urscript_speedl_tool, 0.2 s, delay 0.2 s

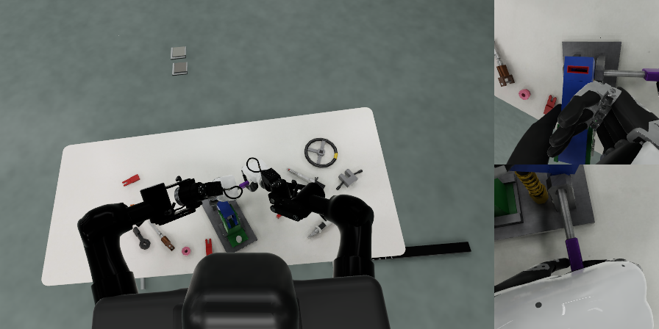R -22 1157 448, -44 89 -14, -31 -1 95, 13, tips -36 129 218, -31 159 204, -40 120 159, -60 125 150, -80 130 142. L -106 1097 360, -19 97 -17, 85 25 46, 36, tips 36 118 224, 31 171 207, 41 123 159, 61 128 151, 82 135 145. Camera 1224, -1 91 41, 100 2 0

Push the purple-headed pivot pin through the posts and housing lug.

speedl(in_tool([0.009, -0.005, -0.003, -0.03, -0.07, 0.00]), a=5) # right
rq_move(255) # right
set_thumb([0.000, 0.000, 0.000]) # right
set_index([0.000, 0.000, 0.000]) # right
set_middle([0.000, 0.000, 0.000]) # right
set_ring([0.000, 0.000, 0.000]) # right
set_little([0.000, 0.000, 0.000]) # right
speedl(in_tool([0.000, 0.000, 0.000, 0.00, 0.00, 0.00]), a=5) # left
rq_move(255) # left
set_thumb([0.000, 0.000, 0.000]) # left
set_index([0.000, 0.000, 0.000]) # left
set_middle([0.000, 0.000, 0.000]) # left
set_ring([0.000, 0.000, 0.000]) # left
set_little([0.000, 0.000, 0.000]) # left
